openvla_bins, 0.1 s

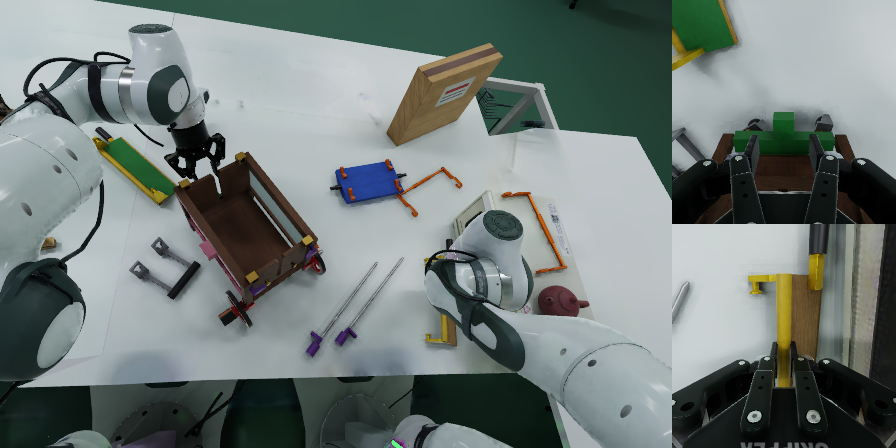R 286 155 909, -3 45 89, 99 10 -2, 15. L -323 -118 846, -2 63 78, 76 -50 42, 49. Camera 868, 19 -42 -89

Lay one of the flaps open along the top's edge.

131 122 114 128 128 128 0 128 128 128 128 128 128 142
